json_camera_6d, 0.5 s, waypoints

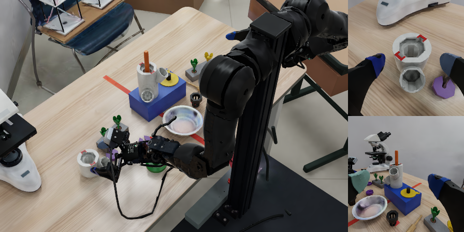R 174 -217 1399, -97 -12 -21, -5 -75 66, 90. L -226 122 1307, -93 14 34, 13 -73 67, 84. Camera 1126, 0 -67 -74
{"right": {"position": [0.174, -0.217, 1.399], "rotation": [0.238, -0.654, -0.718, -0.053, -0.747, 0.663], "gripper": 0.090}, "left": {"position": [-0.226, 0.122, 1.307], "rotation": [-0.346, -0.665, -0.662, 0.133, -0.733, 0.667], "gripper": 0.084}}

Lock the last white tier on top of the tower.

{"right": {"position": [0.174, -0.217, 1.399], "rotation": [0.237, -0.654, -0.718, -0.053, -0.747, 0.663], "gripper": 0.090}, "left": {"position": [-0.248, 0.130, 1.319], "rotation": [-0.346, -0.656, -0.671, 0.126, -0.741, 0.660], "gripper": 0.083}}
